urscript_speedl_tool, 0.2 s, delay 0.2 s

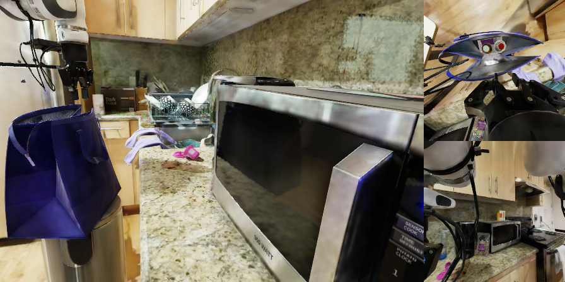R -451 86 805, 1 100 0, 14 0 99, 45. Camera 307, 1 27 96, 100 -4 0

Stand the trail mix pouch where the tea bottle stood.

speedl(in_tool([-0.214, -0.072, 0.007, 0.12, -0.19, -0.41]), a=5)
rq_move(124)
